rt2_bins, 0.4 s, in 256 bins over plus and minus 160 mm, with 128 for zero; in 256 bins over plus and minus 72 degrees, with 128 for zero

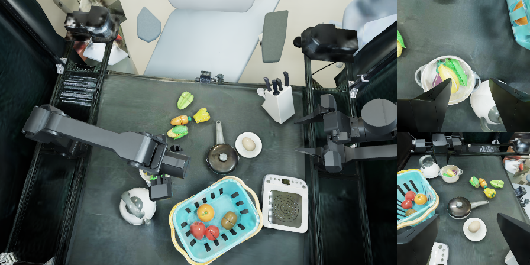R 5 -263 301, 3 81 -58, 100 -3 1, 69. L -85 108 147, -4 -9 -100, -98 -20 6, 47. Camera -202 -8 928, 31 1 -95, 5 -100 0

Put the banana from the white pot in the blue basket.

0 128 128 128 128 128 128 50 146 158 95 135 126 143 106
